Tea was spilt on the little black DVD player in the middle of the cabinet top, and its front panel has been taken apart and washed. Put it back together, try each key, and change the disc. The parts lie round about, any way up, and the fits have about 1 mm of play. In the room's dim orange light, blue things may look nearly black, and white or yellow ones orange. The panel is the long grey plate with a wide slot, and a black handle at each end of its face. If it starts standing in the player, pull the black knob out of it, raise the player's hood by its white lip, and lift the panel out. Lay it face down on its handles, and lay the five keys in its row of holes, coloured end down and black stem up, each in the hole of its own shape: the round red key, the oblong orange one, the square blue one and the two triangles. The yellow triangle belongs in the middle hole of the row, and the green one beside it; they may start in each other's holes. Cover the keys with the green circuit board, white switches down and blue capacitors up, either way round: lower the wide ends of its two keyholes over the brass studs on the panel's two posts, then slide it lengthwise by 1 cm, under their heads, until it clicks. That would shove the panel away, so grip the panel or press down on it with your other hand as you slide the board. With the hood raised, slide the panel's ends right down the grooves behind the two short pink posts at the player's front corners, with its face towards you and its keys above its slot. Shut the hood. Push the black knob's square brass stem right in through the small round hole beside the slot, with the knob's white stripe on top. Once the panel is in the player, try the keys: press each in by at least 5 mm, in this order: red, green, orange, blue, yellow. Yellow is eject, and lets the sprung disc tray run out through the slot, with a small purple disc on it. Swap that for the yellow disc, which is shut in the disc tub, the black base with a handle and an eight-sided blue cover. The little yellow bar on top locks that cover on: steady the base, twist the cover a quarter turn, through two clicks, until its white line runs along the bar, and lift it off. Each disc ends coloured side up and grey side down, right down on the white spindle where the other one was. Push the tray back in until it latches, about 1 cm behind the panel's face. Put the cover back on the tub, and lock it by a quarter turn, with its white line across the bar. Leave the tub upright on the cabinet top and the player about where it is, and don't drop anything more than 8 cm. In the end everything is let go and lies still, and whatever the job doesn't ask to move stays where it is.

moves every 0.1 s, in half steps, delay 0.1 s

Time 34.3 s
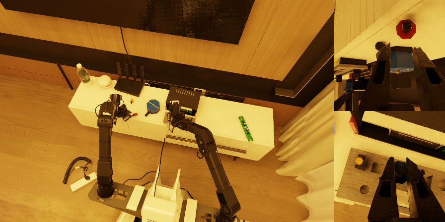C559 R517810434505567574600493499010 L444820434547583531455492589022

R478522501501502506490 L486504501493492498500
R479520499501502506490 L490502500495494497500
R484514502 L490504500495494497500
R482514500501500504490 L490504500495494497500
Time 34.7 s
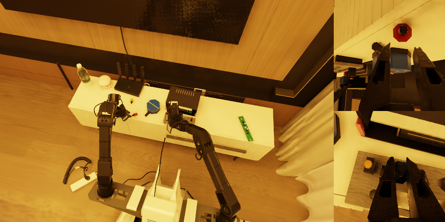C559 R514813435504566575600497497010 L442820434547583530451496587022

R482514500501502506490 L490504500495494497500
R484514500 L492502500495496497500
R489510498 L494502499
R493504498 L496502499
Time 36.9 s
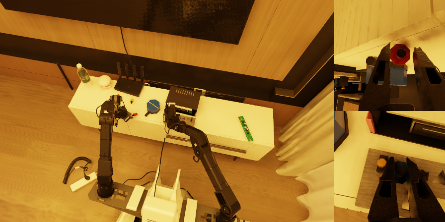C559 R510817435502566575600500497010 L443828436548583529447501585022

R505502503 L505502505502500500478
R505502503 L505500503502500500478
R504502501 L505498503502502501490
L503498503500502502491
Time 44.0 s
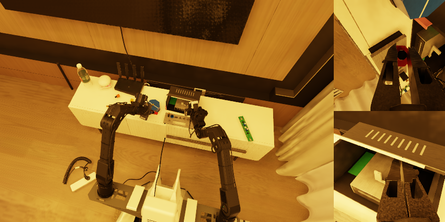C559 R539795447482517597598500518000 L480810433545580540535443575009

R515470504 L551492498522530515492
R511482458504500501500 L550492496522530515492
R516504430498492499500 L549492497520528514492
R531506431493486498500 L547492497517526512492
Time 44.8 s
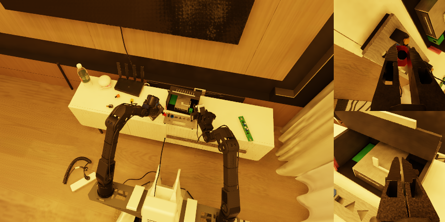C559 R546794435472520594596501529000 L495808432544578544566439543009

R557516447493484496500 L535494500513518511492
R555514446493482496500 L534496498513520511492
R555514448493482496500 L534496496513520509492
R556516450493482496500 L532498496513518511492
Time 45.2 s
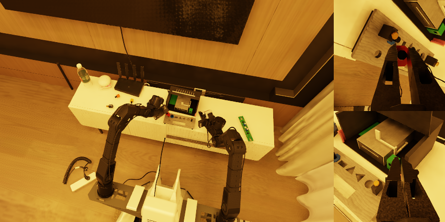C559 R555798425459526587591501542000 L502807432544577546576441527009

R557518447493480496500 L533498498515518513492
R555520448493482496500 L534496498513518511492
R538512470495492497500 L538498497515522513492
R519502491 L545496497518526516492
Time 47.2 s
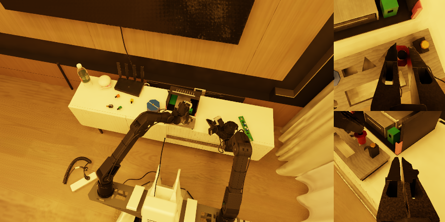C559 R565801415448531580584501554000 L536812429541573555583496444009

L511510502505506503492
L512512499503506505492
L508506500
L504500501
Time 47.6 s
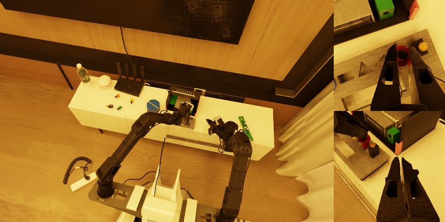C559 R565801415448531580584501554000 L538814429541572556581499441009

hold
hold
hold
hold
hold
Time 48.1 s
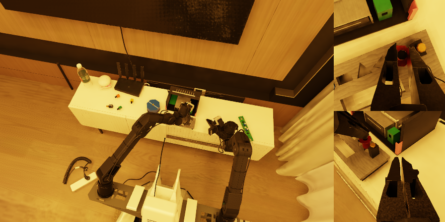C559 R565801415448531580584501554000 L539814429541572556581500441009

hold
L501498498503500497492
L501494496506500492492
L499504494
L495512497500500500492
L498512499
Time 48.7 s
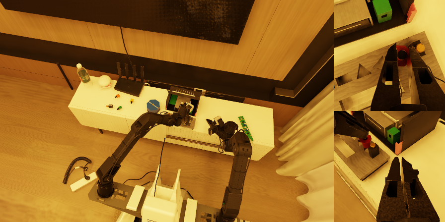C559 R565801415448531580584501554000 L539814429543569558581499441009

L498506500
L500506500
L500504500
hold
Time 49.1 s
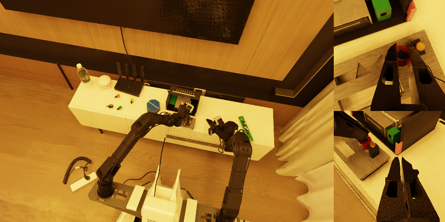C559 R565801415448531580584501554000 L539815428543570558581499441009

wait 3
L500504500
L500508500
L500510498
L500508500
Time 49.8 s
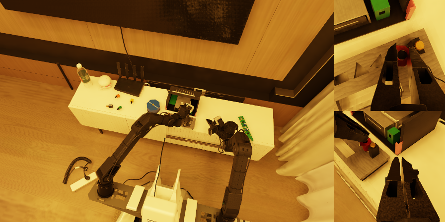C559 R565801415448531580584501554000 L539815428543570557581499441009

L500508500
L500508500
L500508502
L500508502
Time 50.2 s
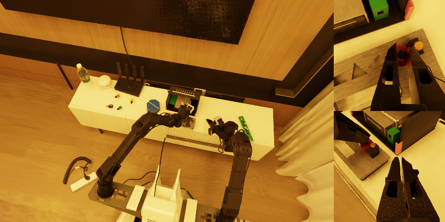C559 R565801415448531580584501554000 L540816428544569557580499441009

L499510502
L498512500
L498512500
L498510500
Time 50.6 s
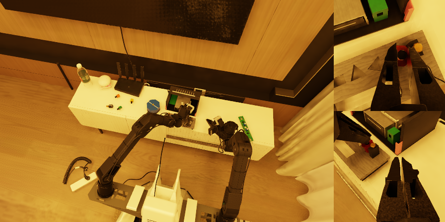C559 R565801415448531580584501554000 L540816428544569558580498441009

L496510499
L496512499
L496510501
L496508501
L498508500
L498508500
L498506499
L498506499
L498506499
L498506499
L498506499
L498506499
L498506499
L498506499
L498506499
L499498496
L498490492
L499486494
L501482494
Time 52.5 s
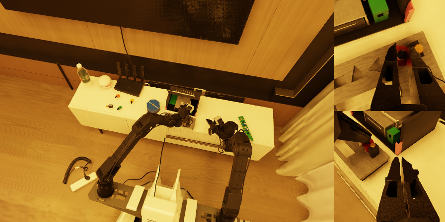C559 R565801415448531580584501554000 L540816428544569558581499441009

L505478495
L510466500502500493491
L511466502504500493491
L511466503504498493491
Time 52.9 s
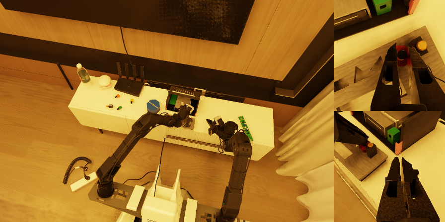C559 R565801415448531580584501554000 L538818428541571556580500441009

L511468503502498491492
L511466503504498491491
L509468502504500493491
L511468503504500493491
L507474504502498493491
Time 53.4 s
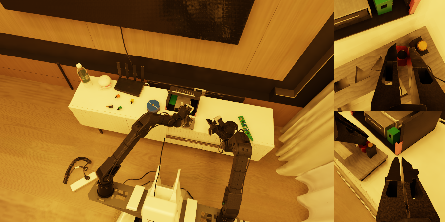C559 R565801415448531580584501554000 L538817428541571557581500441009

L507482502
L506488501
L504492501
hold
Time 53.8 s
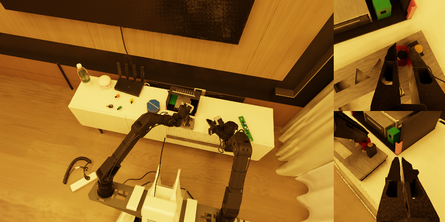C559 R565801415448531580584501554000 L539815428542570557581499441009

hold
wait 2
L494506501
L490510500
L489512498
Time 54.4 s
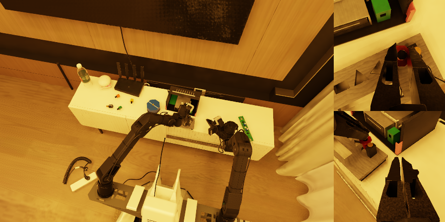C559 R565801415448531580584501554000 L539814428543569558581498442009

L493518496499502504491
L497518497
L498516499
L498516499
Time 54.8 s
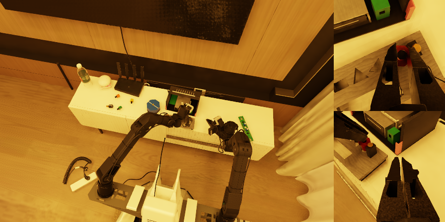C559 R565801415448531580584501554000 L539815428544569558581498441009

L498514500
L497514503
L496514501
L496514501
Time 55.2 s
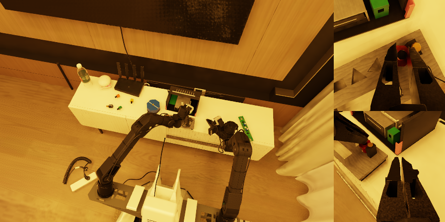C559 R565801415448531580584501554000 L539816427544569558581498441009

L496514501
L496514501
L496514501
L496514499
L496512499
L496510499
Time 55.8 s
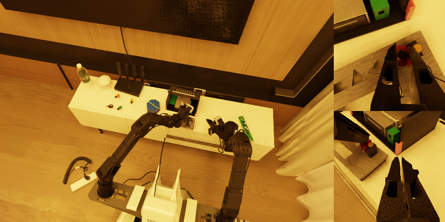C559 R565801415448531580584501554000 L539816428544569558581498441009

L496508501
L498508499
L498508499
L498508499
L498506499
L498506499
L498506499
L498506499
L498506499
L498506499
L498506499
L498506499
L499498496
L498490492
L499486494
L501482494
L503480495
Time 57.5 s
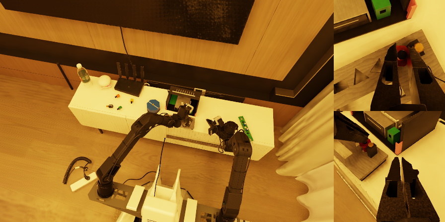C559 R565801415448531580584501554000 L539816428543569558581499441009

L505476497
L510468500502500493491
L511468502504500491491
L511468502504500491491
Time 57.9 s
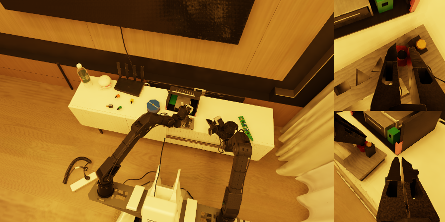C559 R565801415448531580584501554000 L537818427541571557581501441009

L513468501502500491491
L513466501502500493491
L513466501504500493491
L507474504502498493491
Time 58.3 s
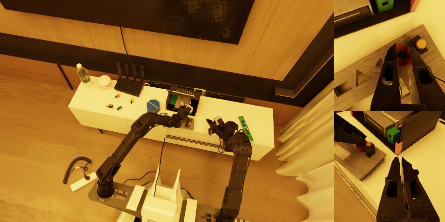C559 R565801415448531580584501554000 L537817427541571557581500441009

L507480502
L504490501
L504494501
L500496502
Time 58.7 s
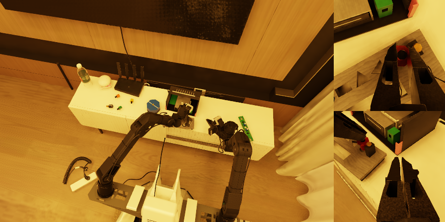C559 R565801415448531580584501554000 L538815428542570557581499441009

hold
hold
hold
L495500495502500501491
L492498492505500505491
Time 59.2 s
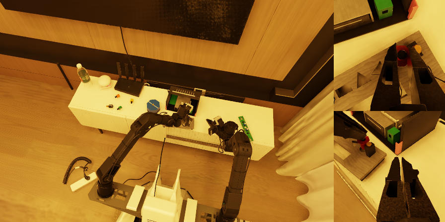C559 R565801415448531580584501554000 L538814428543570558581499442009

L492506494
L495514497
L496514501
L496510501
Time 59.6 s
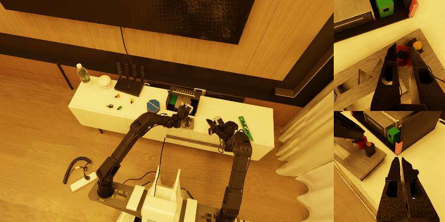C559 R565801415448531580584501554000 L537814427542569559581501442009

L498506500
L498506499
L498506499
L498504500
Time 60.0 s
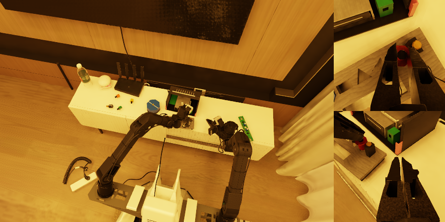C559 R565801415448531580584501554000 L537815427542569559581501442009

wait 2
L498506500
L498510500
L498510500
L496512501
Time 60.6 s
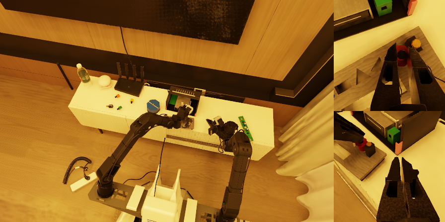C559 R565801415448531580584501554000 L537815426542569559581501441009

L499510502
L499510502
L499510502
L497512503
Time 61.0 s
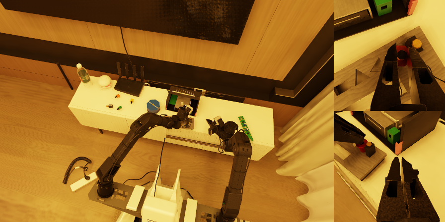C559 R565801415448531580584501554000 L538816427543568559581501441009

L497512503
L497514503
L497514503
L496512501
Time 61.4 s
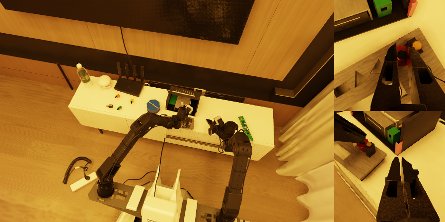C559 R565801415448531580584501554000 L538816427543568560581501441009

L496512501
L496512501
L496512501
L496512499
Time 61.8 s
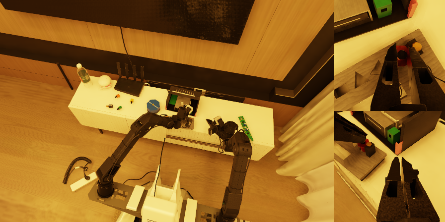C559 R565801415448531580584501554000 L538816427543568560581501441009

L496512499
L496512499
L496510499
L496510499
L496510499
L496510499
L496510499
L496510499
L496508499
L496510499
L496510499
L497502495
L496494493
L496490493
L499486494
L503482495
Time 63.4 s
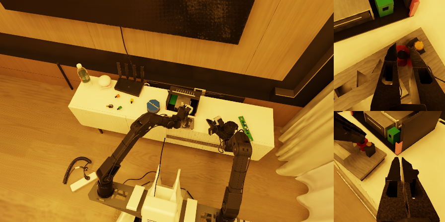C559 R565801415448531580584501554000 L537817427541570559581502441009

L508470498
L508470500502500493491
L509470502502500493491
L509470504502500493491
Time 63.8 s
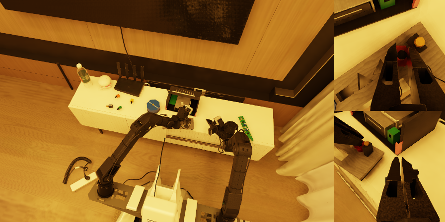C559 R565801415448531580584501554000 L536818426540571558581503441009

L511468502502500493491
L511470502502500493491
L507474504502498493491
L505482505
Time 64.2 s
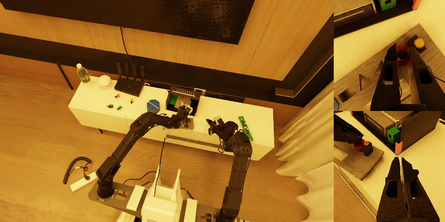C559 R565801415448531580584501554000 L536817427540571558581503441009

L504490501
L504496499
hold
hold
